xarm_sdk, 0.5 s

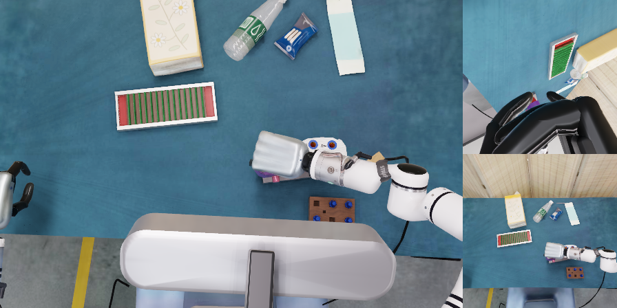R 376 -82 126, -26 5 -96, 21 98 0, 13, tips -19 105 106, -41 119 136, -43 79 92, -54 79 74, -68 84 61. L 320 420 187, 42 -61 -67, 88 9 47, 16, tips 28 98 114, 53 114 133, 49 78 87, 63 78 74, 72 83 55. Camera 209 1 1117, 19 1 -98, 3 -100 0
right.set_servo_cartesian([376.3, -82.0, 126.2, -179.7, -15.4, 167.9])
right.set_gripper_position(107)
right.move_thumb(-19.4, 105.1, 105.9)
right.move_index(-41.4, 118.7, 136.2)
right.move_middle(-42.7, 79.3, 92.4)
right.move_ring(-54.3, 78.9, 74.2)
right.move_little(-68.4, 84.2, 61.4)
left.set_servo_cartesian([320.2, 419.6, 186.6, 145.1, 35.0, 74.2])
left.set_gripper_position(139)
left.move_thumb(28.3, 97.8, 113.9)
left.move_index(52.8, 114.4, 133.0)
left.move_middle(49.4, 78.0, 86.6)
left.move_ring(63.3, 78.2, 73.9)
left.move_little(72.2, 83.5, 54.6)

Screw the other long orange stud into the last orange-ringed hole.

right.set_servo_cartesian([378.8, -78.6, 123.3, -171.4, -15.1, 165.9])
right.set_gripper_position(0)
right.move_thumb(-18.9, 105.4, 104.8)
right.move_index(-41.4, 119.3, 136.4)
left.set_servo_cartesian([320.3, 419.4, 186.7, 145.0, 35.0, 74.2])
left.set_gripper_position(155)
left.move_thumb(28.1, 98.0, 113.5)
left.move_ring(63.2, 78.2, 73.8)
